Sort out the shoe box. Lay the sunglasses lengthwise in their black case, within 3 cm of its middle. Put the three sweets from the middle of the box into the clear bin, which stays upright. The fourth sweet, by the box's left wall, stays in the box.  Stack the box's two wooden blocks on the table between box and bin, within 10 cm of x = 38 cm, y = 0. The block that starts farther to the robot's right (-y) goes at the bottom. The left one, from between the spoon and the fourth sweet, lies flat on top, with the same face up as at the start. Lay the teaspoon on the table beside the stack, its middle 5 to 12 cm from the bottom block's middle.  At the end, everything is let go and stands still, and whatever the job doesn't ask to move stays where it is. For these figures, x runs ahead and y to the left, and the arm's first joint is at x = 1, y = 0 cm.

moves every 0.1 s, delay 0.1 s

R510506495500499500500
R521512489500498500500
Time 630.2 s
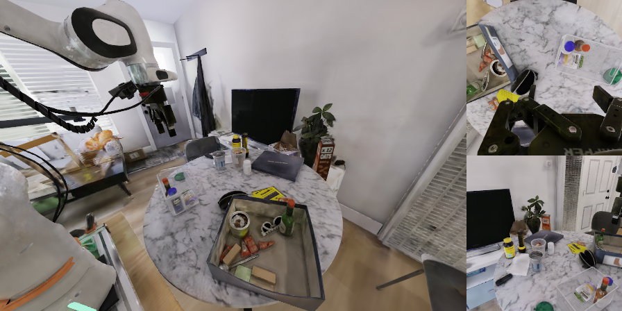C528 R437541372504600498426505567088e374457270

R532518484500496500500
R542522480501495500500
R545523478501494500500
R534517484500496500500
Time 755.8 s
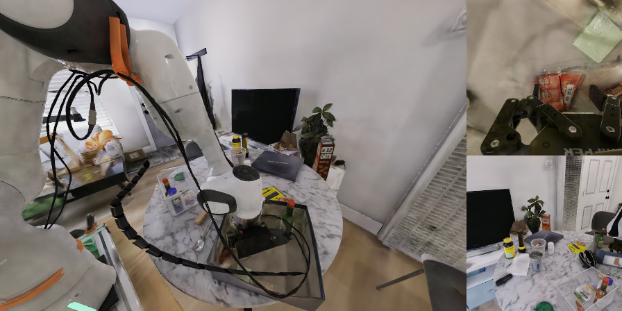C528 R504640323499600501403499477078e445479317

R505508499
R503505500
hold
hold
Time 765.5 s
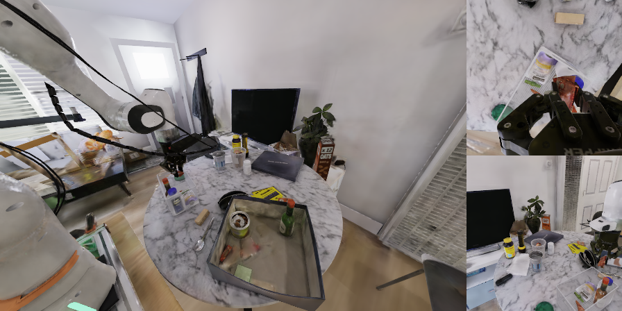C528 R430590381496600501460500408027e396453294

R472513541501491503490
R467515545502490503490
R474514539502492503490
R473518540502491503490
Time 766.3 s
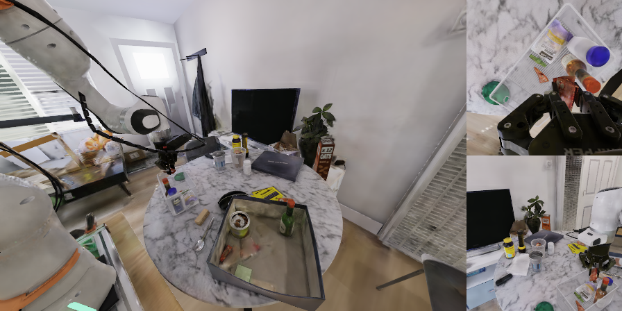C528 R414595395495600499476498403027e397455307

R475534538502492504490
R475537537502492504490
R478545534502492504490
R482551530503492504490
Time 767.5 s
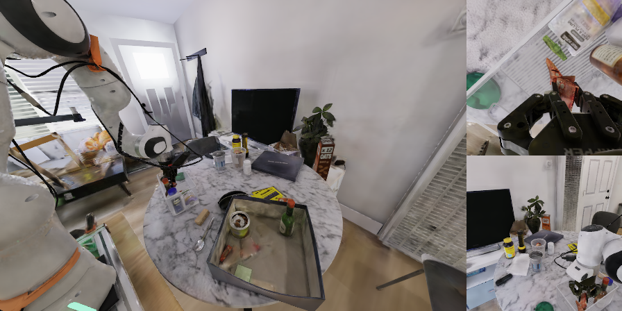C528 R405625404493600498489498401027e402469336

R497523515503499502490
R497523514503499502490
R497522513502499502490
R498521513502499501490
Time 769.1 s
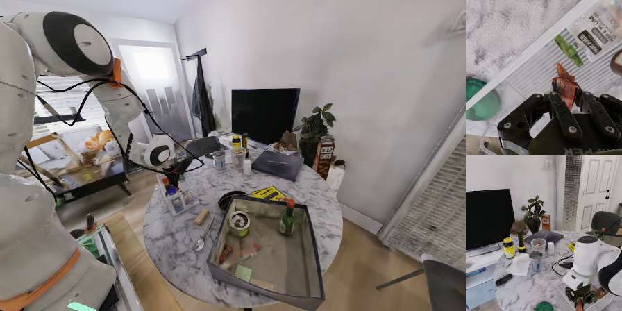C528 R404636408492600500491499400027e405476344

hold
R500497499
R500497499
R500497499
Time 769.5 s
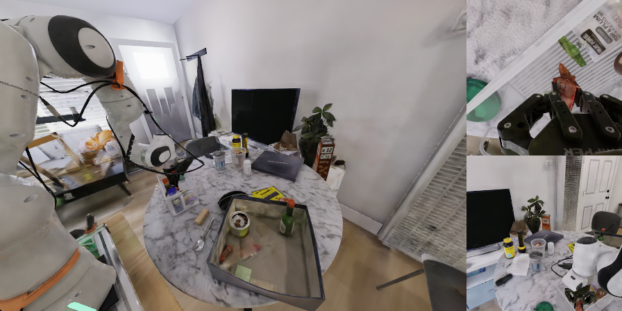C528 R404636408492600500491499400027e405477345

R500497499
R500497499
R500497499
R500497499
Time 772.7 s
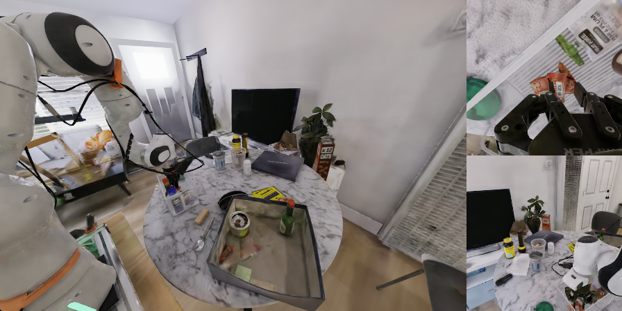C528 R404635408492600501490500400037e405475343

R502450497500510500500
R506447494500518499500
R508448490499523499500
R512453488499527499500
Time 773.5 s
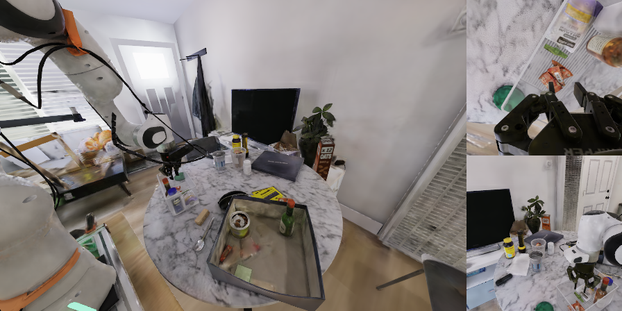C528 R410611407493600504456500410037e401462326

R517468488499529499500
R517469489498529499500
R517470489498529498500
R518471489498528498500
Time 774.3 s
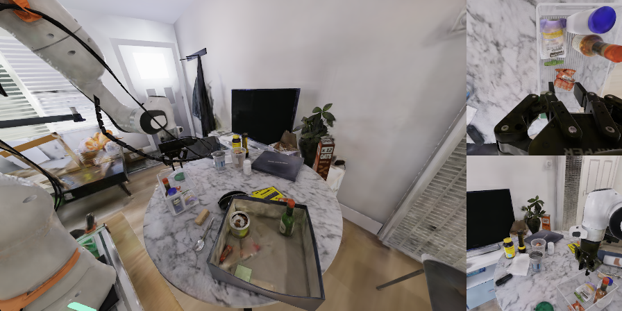C528 R421595403495600504415498448037e399456311

R525475488498528497500
R526475487498528498500
R528475487498528498500
R529475488498528498500
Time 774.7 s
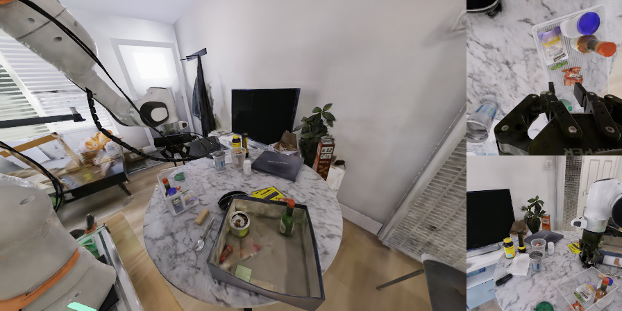C528 R427588400497600504404498473037e399455305

R529475489498528497500
R530475490497528497500
R531475490497529498500
R533475491497529498500
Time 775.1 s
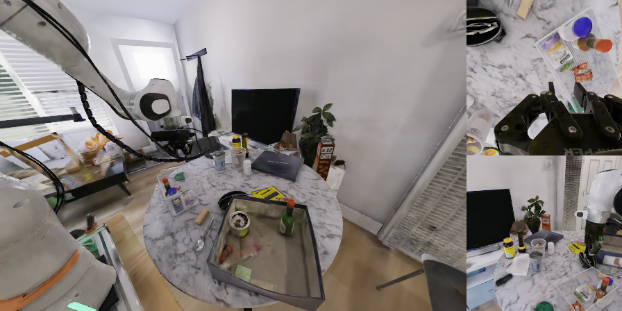C528 R433581396498600503400498500037e398454300

R535475491497529498500
R537476491497528498500
R538476490497528498500
R536480491497525498500
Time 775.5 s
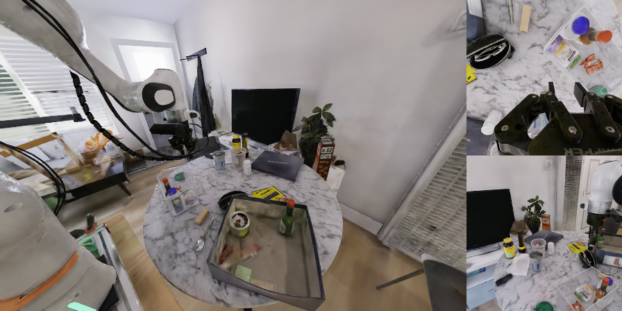C528 R442575393498600503404497527037e397453296

R533484492497521498500
R528489494498517498500
R524492495498513498500
R518494496497510498500
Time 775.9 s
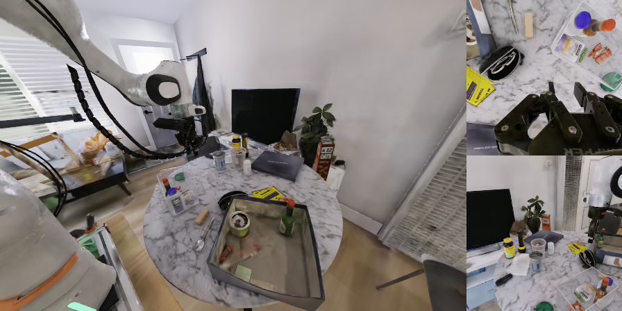C528 R449571391498600502411497545037e398453295

R516497497497508498500
R515500498497508498500
R516502498497508497500
R517504498497508497500
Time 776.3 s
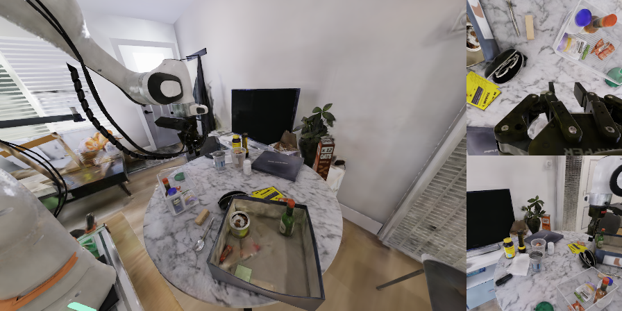C528 R451570390498600502414497552037e398453295

R517506498497508498500
R515506499498506498500
R514505500498504498500
R512504502498503498500
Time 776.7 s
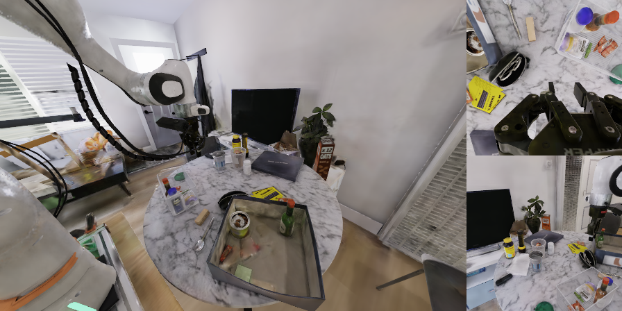C528 R453571389498600502417497556037e398453295

R511503503498503498500
R510503503498503498500
R510503503498502498500
R509503503498502498500
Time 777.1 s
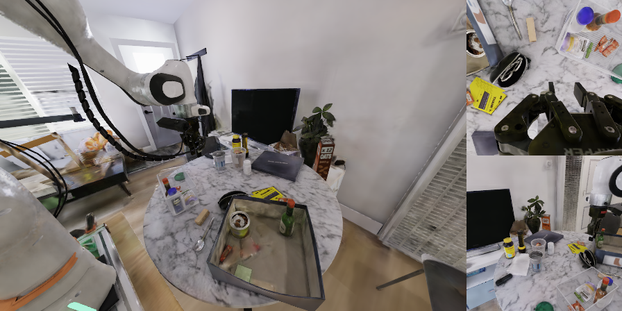C528 R454571388498600501418498557037e398453295

R507502503
R504501503
R501500502
R499499501
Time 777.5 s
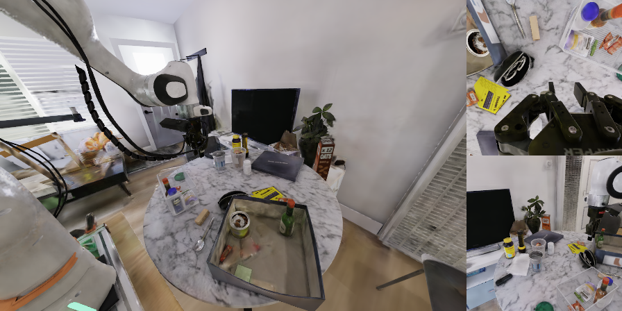C528 R456572389500600500419500558037e400454297

R497499500
R497499500
R498499499
R499499498
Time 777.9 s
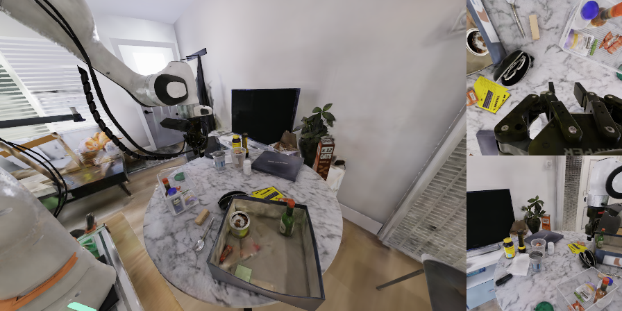C528 R456572390500600500419500558037e400454298

R499499498
R499499498
R499499498
R499499498
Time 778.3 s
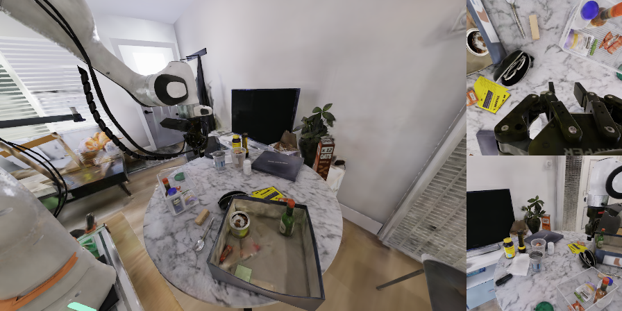C528 R456572389500600500419500558037e400454298

R499499498
R499499498
R499499499
R499499499
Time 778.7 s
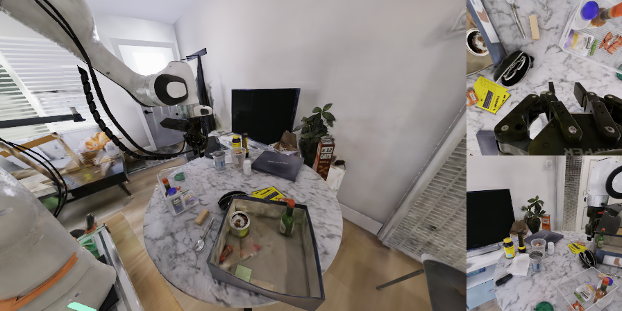C528 R456572389500600500419500558037e400454298

hold
hold
hold
hold
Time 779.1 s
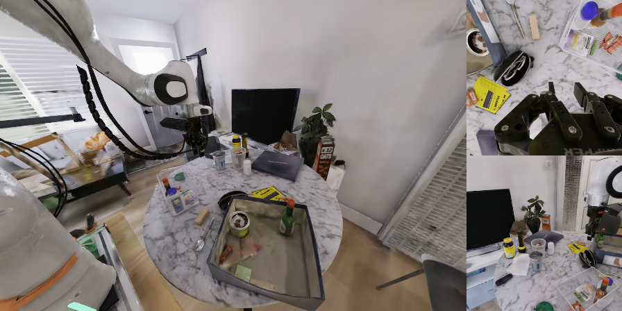C528 R456571389500600500419500558037e400454297

hold
hold
hold
hold
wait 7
done
